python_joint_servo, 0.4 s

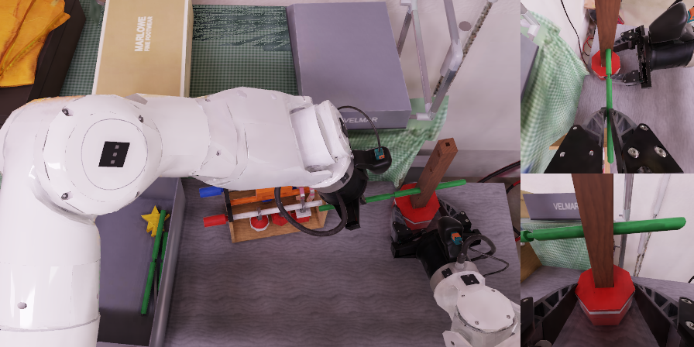R joints -98 -18 49 -112 59 -13 -26, 422 -268 -66, 91 17 -38, 18 -98 0, 72. L joints -27 -93 46 -86 -113 24 -13, 403 -151 11, 8 -41 -91, -99 -17 -1, 8. Camera 24 3 876, 44 0 -90, 1 -100 0
right.servo_j([-1.711, -0.312, 0.862, -1.954, 1.033, -0.235, -0.445])
right.gripper.move(0.072)
left.servo_j([-0.465, -1.628, 0.803, -1.499, -1.967, 0.426, -0.229])
left.gripper.move(0.008)

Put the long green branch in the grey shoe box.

right.servo_j([-1.711, -0.312, 0.863, -1.953, 1.033, -0.235, -0.447])
right.gripper.move(0.031)
left.servo_j([-0.541, -1.461, 0.878, -1.706, -1.898, 0.346, -0.214])
left.gripper.move(0.000)
